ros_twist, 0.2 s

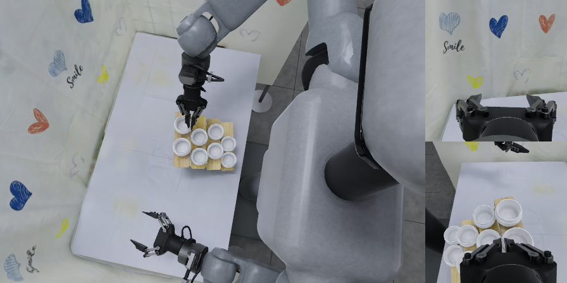R 311 -130 230, 0 56 -83, 100 2 1, 9. L 408 209 214, 94 -15 -30, -16 -99 -2, 89. Camera 198 60 1029, 4 -19 -98, -98 -19 0

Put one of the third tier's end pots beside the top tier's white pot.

right_twist: {linear: {x: 0.012, y: 0.013, z: -0.010}, angular: {x: 0.00, y: 0.00, z: 0.00}}
right_gripper: {position: 0.000}
left_twist: {linear: {x: 0.000, y: 0.000, z: 0.000}, angular: {x: 0.00, y: 0.00, z: 0.00}}
left_gripper: {position: 0.089}
